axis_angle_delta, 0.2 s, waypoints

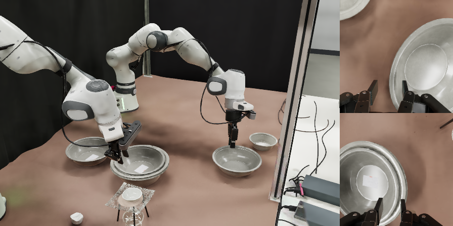R 401 -198 162, 3 29 -96, -11 -95 -29, 32. L 737 234 60, 8 -27 -96, 35 -89 28, 45. Camera 984 -1109 860, -35 83 -43, 92 39 0

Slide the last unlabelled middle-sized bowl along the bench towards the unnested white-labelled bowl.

right gripper: 3.1
left position: 1.0 -0.5 -0.6; rotation: -0.23 -0.92 0.32 1.4; gripper: 4.4
